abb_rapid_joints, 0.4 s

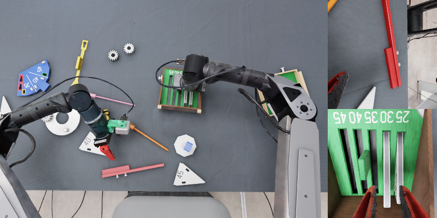R joints 28 163 -88 -12 -86 84, 452 -75 96, -3 1 -100, -14 -99 -1, 23. L joints -18 137 -73 -25 80 28, 256 182 101, -65 -33 -69, -74 7 67, 98. Camera 279 0 995, 11 1 -99, -2 -100 -1
T_ROB_R: MoveAbsJ [28.3,163.1,-88.3,-12.2,-86.5,84.1], vmax, fine, tool0;
T_ROB_R: g_MoveTo 23.4;
T_ROB_L: MoveAbsJ [-18.3,136.5,-72.5,-24.7,80.4,28.1], vmax, fine, tool0;
T_ROB_L: g_MoveTo 98.4;

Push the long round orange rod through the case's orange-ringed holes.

T_ROB_R: g_MoveTo 23.6;
T_ROB_L: MoveAbsJ [-17.2,137.4,-79.2,-28.5,78.8,44.3], vmax, fine, tool0;
